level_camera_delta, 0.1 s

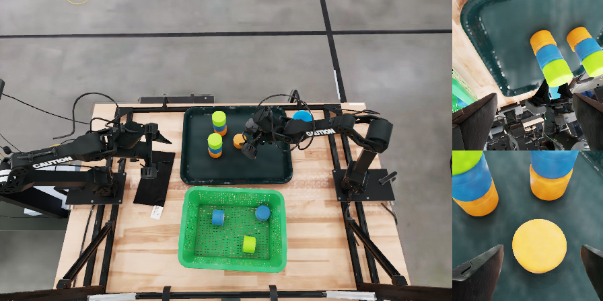R 64 961 495, -61 73 29, 43 1 90, 61. L -208 843 379, 69 69 22, 0 -31 95, 61. Camera 1036, -1 91 42, 100 1 0

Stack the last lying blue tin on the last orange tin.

R499500501500500501501 L500500500500500500501
